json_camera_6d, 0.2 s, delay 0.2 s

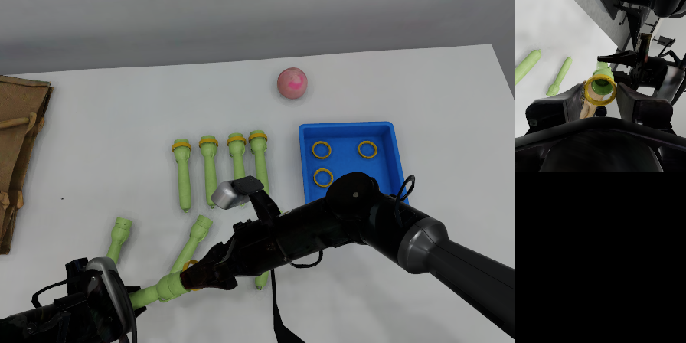R -75 132 511, -85 41 33, -33 6 -94, 39. L -174 182 543, 43 4 90, -36 -91 21, 22. Camera 747, 0 -39 -92
{"right": {"position": [-0.075, 0.132, 0.511], "rotation": [0.404, 0.911, -0.079, -0.329, 0.065, -0.942], "gripper": 0.039}, "left": {"position": [-0.174, 0.182, 0.543], "rotation": [-0.826, 0.418, 0.379, -0.363, -0.908, 0.211], "gripper": 0.022}}

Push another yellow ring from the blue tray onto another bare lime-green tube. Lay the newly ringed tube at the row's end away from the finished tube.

{"right": {"position": [-0.079, 0.134, 0.510], "rotation": [0.401, 0.913, -0.080, -0.328, 0.062, -0.942], "gripper": 0.000}, "left": {"position": [-0.174, 0.182, 0.543], "rotation": [-0.826, 0.417, 0.379, -0.361, -0.908, 0.212], "gripper": 0.000}}
